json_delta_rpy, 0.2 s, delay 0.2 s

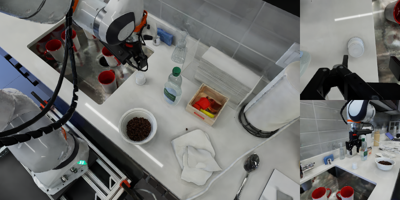R 427 46 143, 0 1 -100, 14 99 1, 68. Camera 82 -335 822, 34 29 -90, 66 -75 1

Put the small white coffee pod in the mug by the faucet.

{"arm": {"position": {"x": 1.1, "y": -1.6, "z": -10.6}}}
